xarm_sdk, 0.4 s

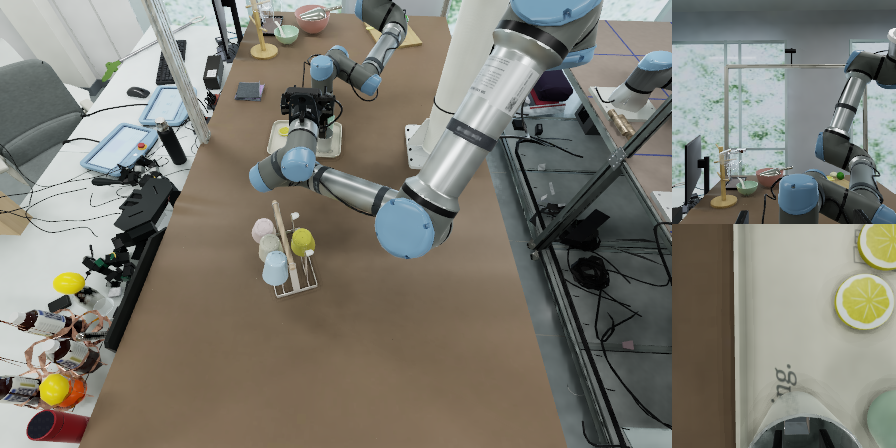R 473 24 66, 0 0 -100, -3 -100 0, 30. L 487 243 433, -1 -100 0, -100 1 0, 83. Camera 387 1109 1013, 2 -57 -82, -100 -4 1
right.set_servo_cartesian([472.7, 23.8, 66.0, 180.0, -0.1, -1.7])
right.set_gripper_position(294)
left.set_servo_cartesian([487.2, 243.5, 433.3, -95.5, -89.8, -175.3])
left.set_gripper_position(795)

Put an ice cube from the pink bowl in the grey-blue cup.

right.set_servo_cartesian([472.2, 23.9, 87.3, 180.0, -0.1, -1.8])
right.set_gripper_position(297)
left.set_servo_cartesian([487.1, 243.4, 433.5, -98.1, -89.8, -172.8])
left.set_gripper_position(793)
